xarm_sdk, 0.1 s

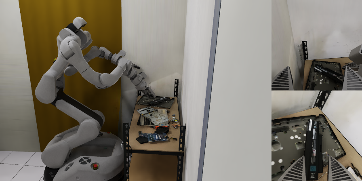R 524 193 83, 59 28 -76, 72 -60 34, 50. L 391 335 262, 91 -9 -41, -10 -99 -1, 118. Camera 603 -1764 845, -10 93 -34, 99 11 0
right.set_servo_cartesian([523.7, 193.2, 82.7, 155.8, -33.9, 64.5])
right.set_gripper_position(356)
left.set_servo_cartesian([391.4, 334.8, 262.2, -179.1, -65.6, -6.6])
left.set_gripper_position(836)

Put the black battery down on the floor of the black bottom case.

right.set_servo_cartesian([527.2, 181.1, 94.6, 155.9, -33.8, 66.6])
right.set_gripper_position(367)
left.set_servo_cartesian([391.5, 334.7, 262.5, -179.1, -65.6, -6.6])
left.set_gripper_position(850)
